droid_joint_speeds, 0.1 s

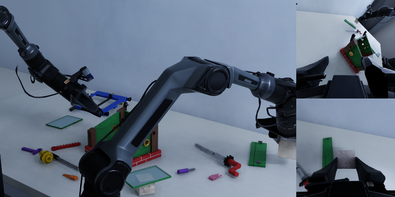R joints -20 137 -108 37 39 -61, 574 -438 80, 62 17 -77, 27 -96 0, 49. L joints -1 120 -59 -87 55 106, 391 116 92, 27 -81 -51, -70 -53 47, 100. Camera -577 -894 577, 73 61 -31, 64 -77 0

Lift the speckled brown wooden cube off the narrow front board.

[-0.24, 0.12, 0.06, 0.20, -0.14, -0.25, 0.94, 0.00, 0.00, 0.00, 0.00, 0.00, 0.00, 0.00]
